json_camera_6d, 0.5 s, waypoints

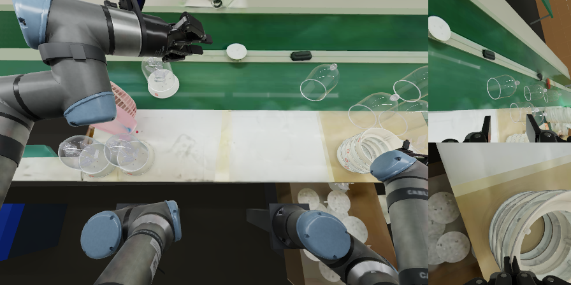R 597 89 627, 7 8 99, 27 -96 5, 3. L -28 -248 446, 75 -23 62, 59 -18 -79, 41. Camera 758, 1 -33 -94
{"right": {"position": [0.597, 0.089, 0.627], "rotation": [-0.961, -0.260, 0.092, 0.266, -0.963, 0.054], "gripper": 0.003}, "left": {"position": [-0.028, -0.248, 0.446], "rotation": [-0.296, -0.955, 0.001, 0.591, -0.183, -0.786], "gripper": 0.041}}

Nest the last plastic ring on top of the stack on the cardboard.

{"right": {"position": [0.597, 0.090, 0.628], "rotation": [-0.962, -0.258, 0.089, 0.263, -0.963, 0.054], "gripper": 0.043}, "left": {"position": [-0.028, -0.248, 0.446], "rotation": [-0.296, -0.955, 0.000, 0.591, -0.183, -0.786], "gripper": 0.040}}
